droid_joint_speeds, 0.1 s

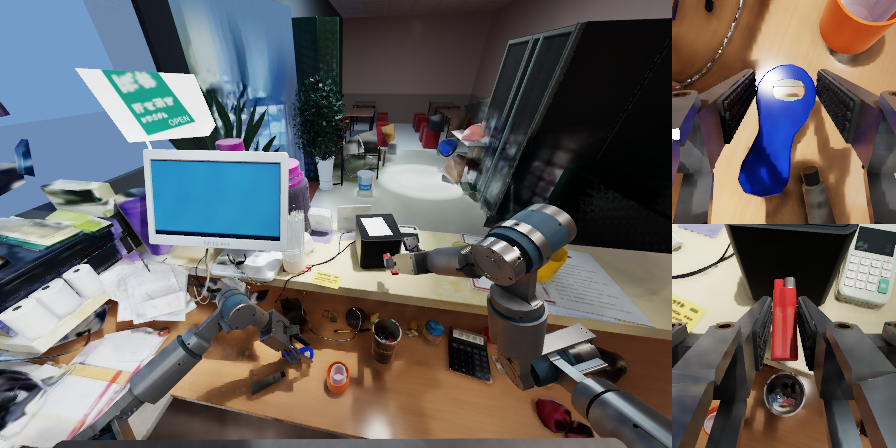R joints 152 -89 -112 -114 16 124 24, 509 -151 403, 72 12 -68, 16 -99 0, 20. L joints -105 -87 131 -98 -28 84 35, 438 100 67, 9 -45 -89, -98 -17 -1, 49. Torso joints 138. Base. Camera 47 0 839, 83 0 -56, 0 -100 -1

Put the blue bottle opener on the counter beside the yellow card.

[0.02, -0.19, 0.16, 0.02, -0.19, 0.15, -0.17, 1.00, 0.03, 0.02, 0.02, -0.19, 0.01, 0.12, -0.10, 0.62, 0.000, 0.000, 0.000, 0.00]
